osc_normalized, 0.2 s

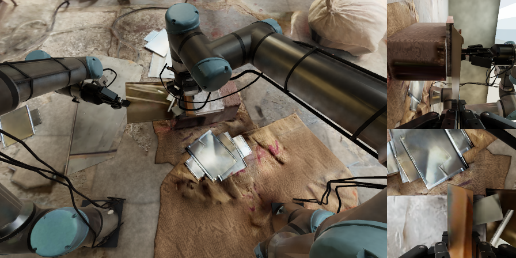R 445 30 210, 1 0 -100, -19 98 0, 34. L 422 266 190, -31 -95 0, 0 0 100, 5. Camera 80 2 776, 38 1 -93, 1 -100 -1

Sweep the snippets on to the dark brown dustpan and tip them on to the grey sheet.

[-0.018, 0.087, -0.001, 0.000, 0.000, 0.000, 1.00, -0.002, 0.000, 0.003, 0.000, 0.000, 0.000, 1.00]
